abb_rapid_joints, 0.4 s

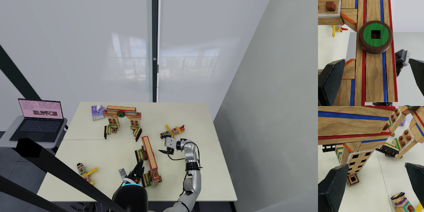R joints -65 -49 20 37 24 -2 76, 383 -114 202, 34 85 -41, 91 -18 38, 69. L joints -15 13 -41 -54 -85 -17 53, 257 -12 208, 87 -50 0, 0 0 100, 81. Camera -62 -68 1000, 68 -4 -73, -3 -100 2
T_ROB_R: MoveAbsJ [-65.1,-49.1,19.5,37.0,24.4,-1.6,76.2], vmax, fine, tool0;
T_ROB_R: g_MoveTo 69.4;
T_ROB_L: MoveAbsJ [-15.0,13.1,-40.6,-54.1,-85.4,-17.2,53.1], vmax, fine, tool0;
T_ROB_L: g_MoveTo 81.2;

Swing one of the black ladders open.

T_ROB_R: g_MoveTo 70.3;
T_ROB_L: MoveAbsJ [-25.8,12.1,-36.2,-54.1,-86.3,-16.0,68.9], vmax, fine, tool0;
T_ROB_L: g_MoveTo 81.4;
